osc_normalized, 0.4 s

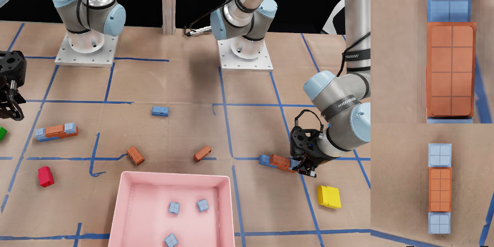R 468 -420 181, 0 0 -100, 97 24 0, 50. L 586 453 38, -1 0 -100, -96 26 1, 31. Camera 812 19 714, -49 6 -87, 2 100 6

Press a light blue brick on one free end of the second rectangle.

[0.000, 0.000, 0.000, 0.000, 0.000, 0.000, -0.13, -0.002, -0.001, 0.001, 0.009, -0.011, 0.000, -0.15]
